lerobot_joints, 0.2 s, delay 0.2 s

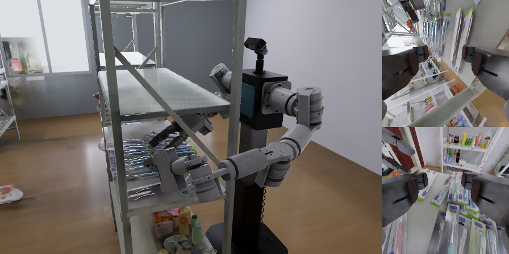R joints 139 -104 11 103 -13 -97 -117, 599 57 136, 86 28 -43, 32 -95 0, 101. L joints 10 59 -18 -22 48 -88 0, 682 271 107, 16 -83 -53, -11 52 -85, 101. Camera 892 1350 733, -32 -88 -34, -94 34 0
{"right_j1.pos": 139.1, "right_j2.pos": -103.8, "right_j3.pos": 11.1, "right_j4.pos": 103.2, "right_j5.pos": -12.6, "right_j6.pos": -97.0, "right_j7.pos": -117.4, "right_grip.pos": 100, "left_j1.pos": 10.0, "left_j2.pos": 58.7, "left_j3.pos": -18.4, "left_j4.pos": -21.8, "left_j5.pos": 47.9, "left_j6.pos": -88.2, "left_j7.pos": 0.0, "left_grip.pos": 99}

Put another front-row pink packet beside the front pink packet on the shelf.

{"right_j1.pos": 139.1, "right_j2.pos": -103.8, "right_j3.pos": 11.1, "right_j4.pos": 103.2, "right_j5.pos": -12.7, "right_j6.pos": -97.2, "right_j7.pos": -117.4, "right_grip.pos": 100, "left_j1.pos": 10.0, "left_j2.pos": 58.5, "left_j3.pos": -18.4, "left_j4.pos": -21.9, "left_j5.pos": 48.0, "left_j6.pos": -88.0, "left_j7.pos": -0.3, "left_grip.pos": 99}
